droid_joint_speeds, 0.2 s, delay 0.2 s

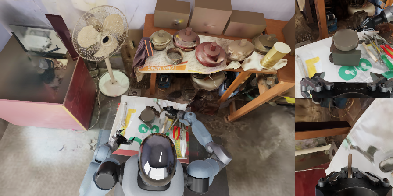R joints -28 52 -19 73 137 -24 18, 612 -102 96, 54 64 -55, -43 -35 -83, 10. L joints 103 -61 -44 -137 -14 35 27, 321 169 216, 65 -45 -61, -57 -82 0, 103. Camera -87 40 1472, 50 1 -87, 5 -100 2

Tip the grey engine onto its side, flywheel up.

[-0.01, 0.09, 0.02, -0.15, 0.07, 0.05, 0.00, 1.00, 0.04, 0.09, 0.02, -0.01, -0.11, -0.03, -0.12, 0.00]
